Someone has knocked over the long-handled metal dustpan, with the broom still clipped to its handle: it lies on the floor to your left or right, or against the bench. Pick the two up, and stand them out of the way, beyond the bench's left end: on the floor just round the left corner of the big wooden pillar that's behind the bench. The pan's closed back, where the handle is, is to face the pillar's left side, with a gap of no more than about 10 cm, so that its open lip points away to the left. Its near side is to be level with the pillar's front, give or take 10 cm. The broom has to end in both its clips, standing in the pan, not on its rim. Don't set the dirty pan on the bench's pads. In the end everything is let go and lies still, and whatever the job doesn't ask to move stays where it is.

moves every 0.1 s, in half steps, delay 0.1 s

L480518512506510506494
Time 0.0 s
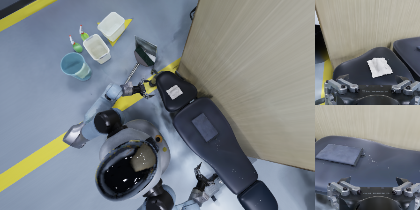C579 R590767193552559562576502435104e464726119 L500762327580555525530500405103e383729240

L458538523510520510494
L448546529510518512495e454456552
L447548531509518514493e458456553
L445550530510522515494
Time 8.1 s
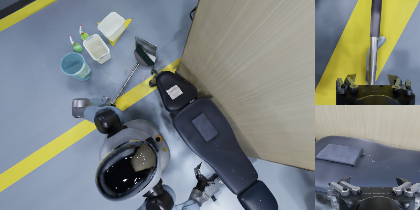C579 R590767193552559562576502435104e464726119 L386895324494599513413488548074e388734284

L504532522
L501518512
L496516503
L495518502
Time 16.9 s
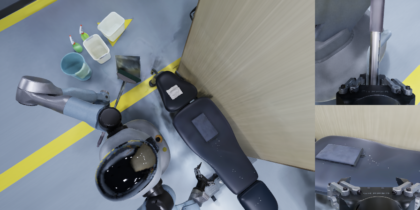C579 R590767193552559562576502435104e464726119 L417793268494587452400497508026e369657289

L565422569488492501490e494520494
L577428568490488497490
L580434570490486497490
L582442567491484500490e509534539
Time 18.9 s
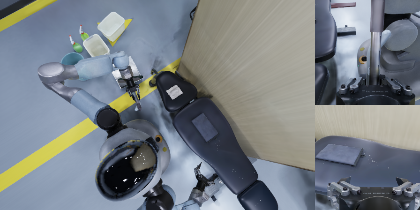C579 R590767193552559562576502435104e464726119 L476756303531568434411497455026e379673312

L539482541499486497490
L538480543497484496490
L546476554496480495490
L552472564496476495490
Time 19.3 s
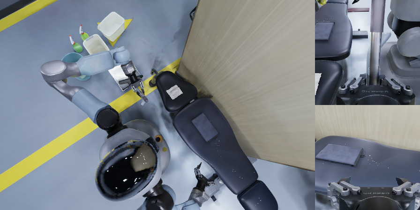C579 R590767193552559562576502435104e464726119 L483752310539566436416497446026e380674314

L535480546499484497490
L532482547497484496490
L540476557495478493490
L545474569495474493490
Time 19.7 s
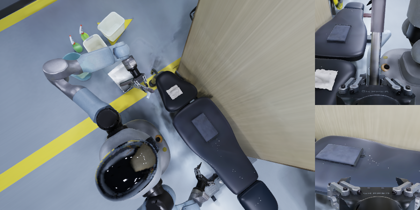C579 R590767193552559562576502435104e464726119 L491748321552561440425498433026e382675317

L540474569493474492490
L536474572494472490490
L528478563495476493490
L522476564494476490490
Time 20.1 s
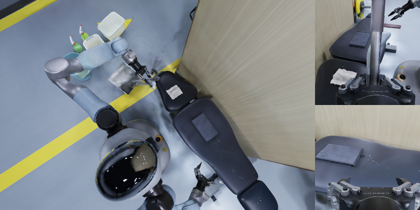C579 R590767193552559562576502435104e464726119 L496744332564555446437498423026e383675317

L520474572492472489490
L515478560496476491490
L504478561497476489490
L497474569494472486490
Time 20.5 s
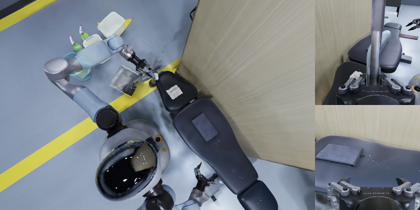C579 R590767193552559562576502435104e464726119 L499739345578546457453498412026e382675316

L497478557495478488490
L486478552495480488490
L473474558495476484490
L474478552496478486490
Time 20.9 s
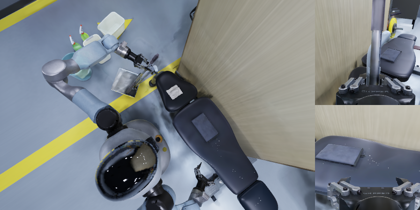C579 R590767193552559562576502435104e464726119 L495734355588536469467498406026e379676312

L468480542497482485490
L454478543496480482490
L456480540497480485490
L453484532497482485490
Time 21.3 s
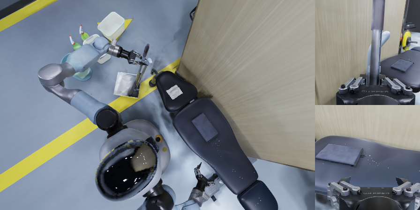C579 R590767193552559562576502435104e464726119 L488731362594526479478499402026e375676307

L443484526497482480490
L437484528499482481490
L442482523500484484490
L439476522500484484490
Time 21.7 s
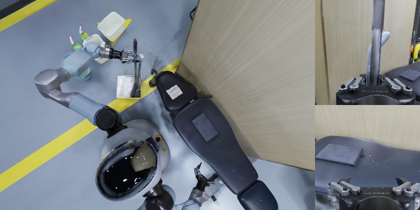C579 R590767193552559562576502435104e464726119 L476729366598514490490499401026e371678299

L433470523501482482490e480530453
L458474519500488487490e487526468
L466470529501488489490
L460462537502486488490
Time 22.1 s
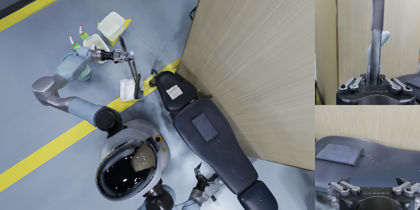C579 R590767193552559562576502435104e464726119 L463725370600505500500498400026e368681292

L443458547502480488490
L466468534503486490490
L475470543505486496490
L472468560505484496490
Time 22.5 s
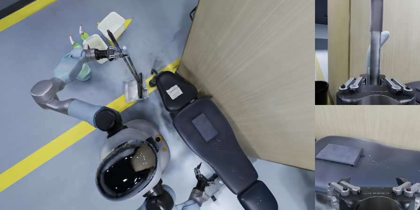C579 R590767193552559562576502435104e464726119 L455722377599502511511498401026e367683289

L463464573504480497490e499516497
L476472553502486496490e499516497
L482474554505486496490
L484476568503482495490
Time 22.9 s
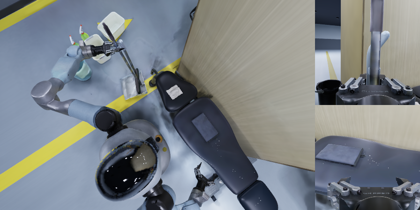C579 R590767193552559562576502435104e464726119 L449720388597502522522499403026e367684289

L480478580502480496490
L489480555502488496490
L492484548504488497490
L494486554505488496490
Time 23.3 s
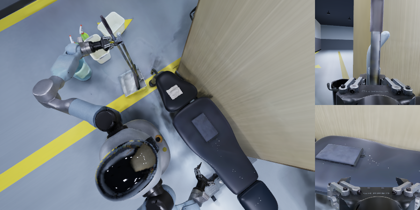C579 R590767193552559562576502435104e464726119 L446720397595503531531499405026e368685291

L496486554505488496490e509520516
L498484546503490495490
L498482538502492496490
L501484532502494496490
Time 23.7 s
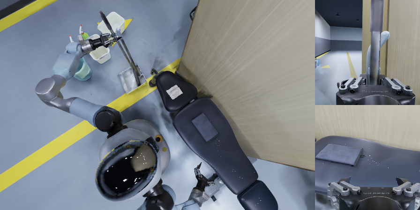C579 R590767193552559562576502435104e464726119 L445721405593502537537499407026e369687294

L500482525504496497490
L502486517
L503490511
L505492507
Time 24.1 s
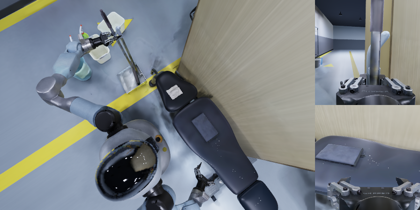C579 R590767193552559562576502435104e464726119 L444723407592503539539499408026e370687295

L505492507
L507490508
L506488510503500495490
L506482510503500495490
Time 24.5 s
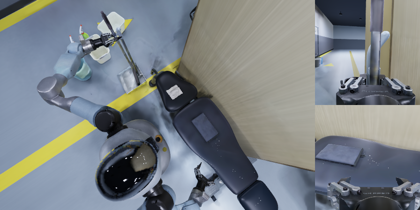C579 R590767193552559562576502435104e464726119 L444725407592503539539499408026e370688295

L507480508
L505480507
L505480507
L505480507
L505478507
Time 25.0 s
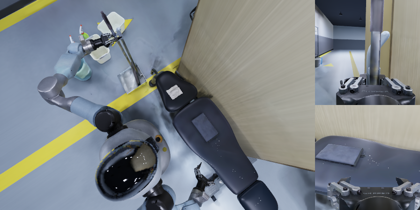C579 R590767193552559562576502435104e464726119 L444725407592502539539498408026e370688296

L505482507
L504488505
L501494503
hold
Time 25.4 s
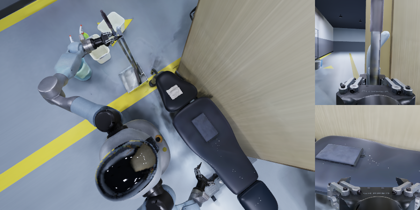C579 R590767193552559562576502435104e464726119 L445723408592501539539499408026e370688296

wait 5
L500504500
L500510500
L516516495501500503490
L532518490500500504490
L526512489
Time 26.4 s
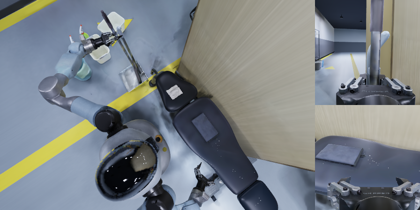C579 R590767193552559562576502435104e464726119 L447724408592501540540501408026e370688296

L523512487500502504490
L522516489
L522514489500500504490
L519510490
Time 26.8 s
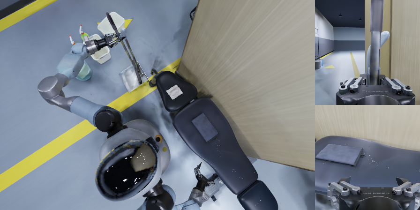C579 R590767193552559562576502435104e464726119 L452725407592502540540502408026e370687296

L514510491500502504490
L511508492
L513508493
L514506494501500503490
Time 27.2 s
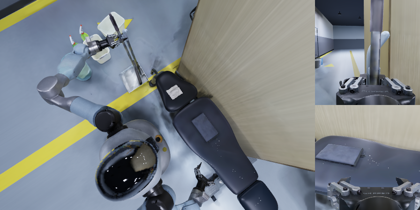C579 R590767193552559562576502435104e464726119 L454726406592504539539502408026e370687296

L514508494
L510508494
L506506494501502503540
L503506495501502503540
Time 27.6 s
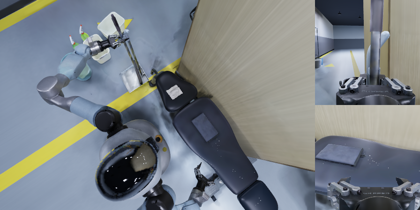C579 R590767193552559562576502435104e464726119 L456727406592504540539503408040e370686296

L502508496499500502540
L500506496499500502540
L500506496499500502537
L499504497499500502526
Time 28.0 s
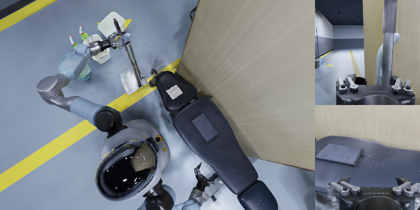C579 R590767193552559562576502435104e464726119 L456727405592505539539504408093e370686296

L500504500499500502511
hold
hold
hold
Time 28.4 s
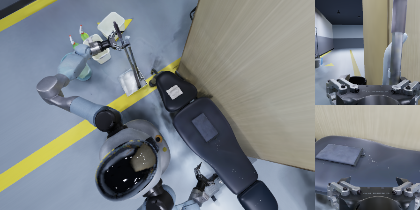C579 R590767193552559562576502435104e464726119 L456727405592505539539504408099e369686294

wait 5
L497506485500484500500
L495512470501468498500
L499518452499464497500
L505520448496464498500
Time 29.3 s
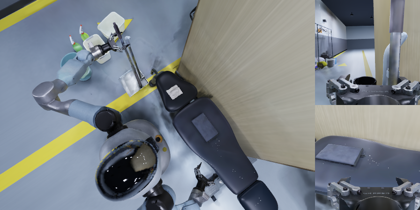C579 R590767193552559562576502435104e464726119 L454728402580503560560505420099e365686282

L507522449496466498500e484514416
L509522453498466499500e490528425
L509516471500464496500
L510516481498466495500
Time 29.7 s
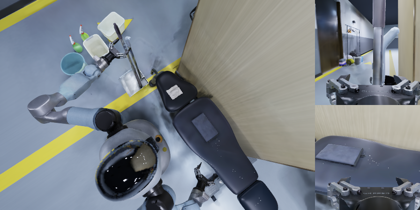C579 R590767193552559562576502435104e464726119 L453731397560502580580504440099e363689271

L509520487497466496500
L506522489499464497500
L508520489499464497500e512562495
L507520490497464496500e518572501
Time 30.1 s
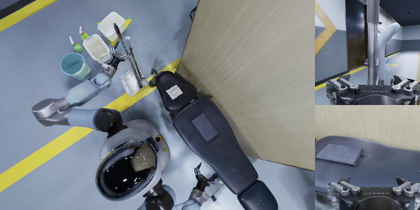C579 R590767193552559562576502435104e464726119 L452733397538502592592504462099e365696269

L508516493498464495500
L509518496499464497500
L513520498499466497494
L512518499500466496494
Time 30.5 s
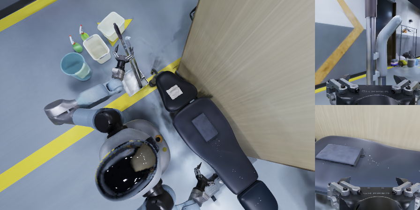C579 R590767193552559562576502435104e464726119 L450736397510501599599502490098e371711274

L509518500499464497492
L511520501499464497495
L513514500499482497500e552574505
L511516501499482497500e558578488
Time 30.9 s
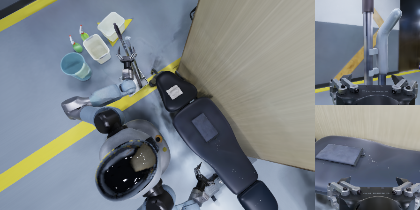C579 R590767193552559562576502435104e464726119 L451738397485500599599501515091e383729281

L495518502500470500500
L508514502501478498500
L510516503499478497493e586580480
L502518501498472499493e613594472
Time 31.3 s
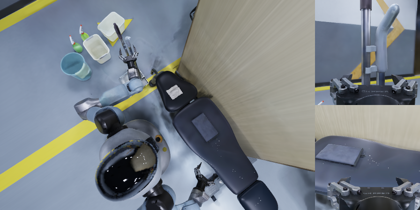C579 R590767193552559562576502435104e464726119 L449739397467500594594500533087e396742280

L506518501497478496495
L508510502498492499460
L509508500499500502460e518512492
L507508499499500502460e513510489
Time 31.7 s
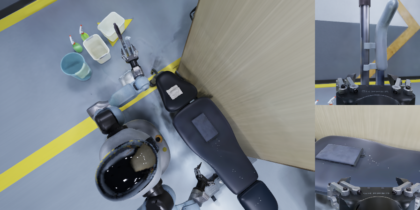C579 R590767193552559562576502435104e464726119 L450740398460500592592499540053e406750278

L504506500500500500460
L503506499500500500460
L503506499499500502460
L503506499499500502460
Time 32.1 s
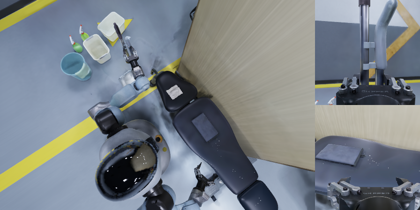C579 R590767193552559562576502435104e464726119 L450741398460500592592499540051e407751277

L503504499
L503504499
L501504498
L501504498
L501504498
L501504498
L501504498
L503504499
L502504501
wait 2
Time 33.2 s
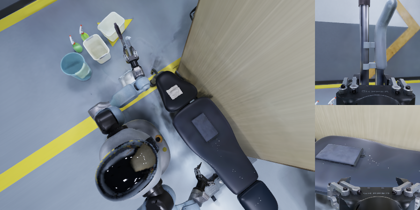C579 R590767193552559562576502435104e464726119 L450740398460500592591499540051e406750277

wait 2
L478476529498506499490
L456448556498510499490
L456444569503514499490e476486498
L473446572508516502490e484490500
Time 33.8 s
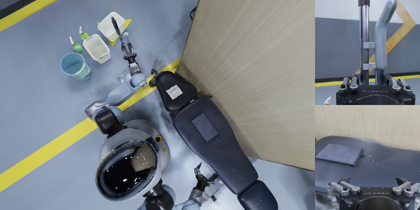C579 R590767193552559562576502435104e464726119 L446738407468504595595501532051e402748278

L477446572508516498490
L485450549508510498490
L497452548510514498490
L512456566510522498490
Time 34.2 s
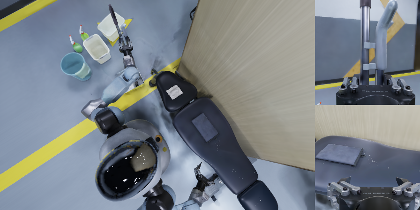C579 R590767193552559562576502435104e464726119 L445737417479506598598501521050e398744280

L510450575510524498490
L513452573510524498490
L516454572512524499490
L519458567510522498490
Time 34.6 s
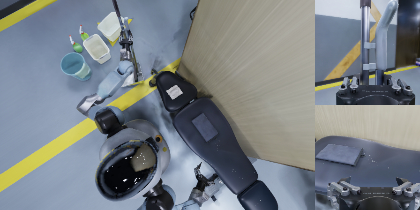C579 R590767193552559562576502435104e464726119 L450737431498505600600500502050e394739286

L521456566510524498490
L528452570511526497490e502480542
L524450565511522497490e506484544
L531450560511522497490
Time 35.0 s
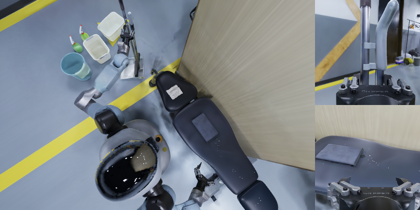C579 R590767193552559562576502435104e464726119 L456737443516506598599500484050e393735294

L549450556511524497490
L556452553509524496490
L563456547509526496490
L565458544509524496490
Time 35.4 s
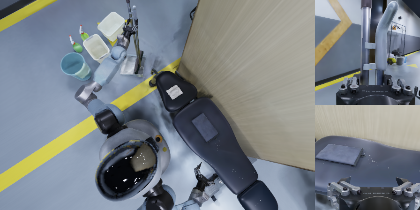C579 R590767193552559562576502435104e464726119 L466736452534504594594500466051e396731303

L569460541506524497490
L548464528505516496490
L547466527507516495490e529494536
L564466530507522495490
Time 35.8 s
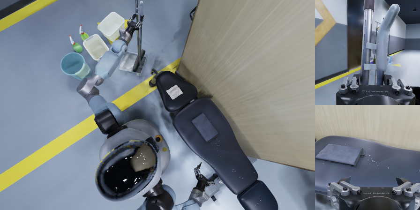C579 R590767193552559562576502435104e464726119 L478735459548503588588500452052e401727313

L572468534505526496490
L547470527505516496490
L548470521505512496490
L567470515505518496490
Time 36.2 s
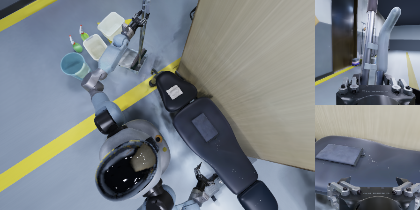C579 R590767193552559562576502435104e464726119 L487735464557503582582499443052e408725320

L581470514505522496490
L552466512505514496490
L553464508505510496490
L566464504506514497490
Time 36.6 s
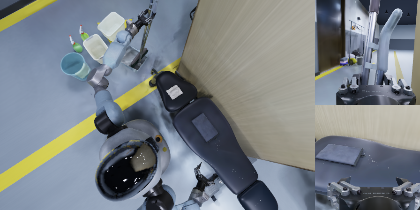C579 R590767193552559562576502435104e464726119 L501736465567505574574499433053e417724326

L582462499507518495490
L554460504506510494490
L554460506506510494490
L566460504507514495490
